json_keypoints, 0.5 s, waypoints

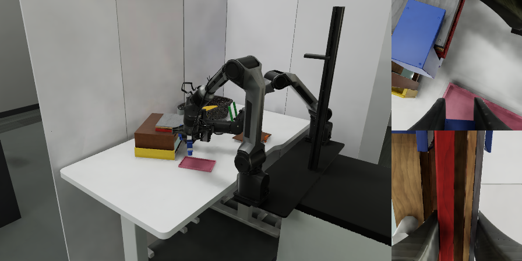R 416 129 123, 86 50 1, -1 -1 100, 26. L 334 208 98, 39 -37 -84, -67 -74 1, 21. Camera -441 1112 636, 59 -71 -38, -77 -64 1
{"right": {"points": [311.9, 69.0, 121.0, 415.9, 129.4, 99.7, 415.4, 129.2, 145.5]}, "left": {"points": [286.8, 252.6, 199.3, 320.1, 193.2, 98.3, 347.8, 223.5, 98.0]}}

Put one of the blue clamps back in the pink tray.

{"right": {"points": [310.5, 69.8, 120.2, 414.3, 130.0, 110.7, 414.3, 129.9, 130.7]}, "left": {"points": [285.2, 253.3, 167.6, 322.7, 199.0, 66.3, 343.0, 221.7, 66.1]}}
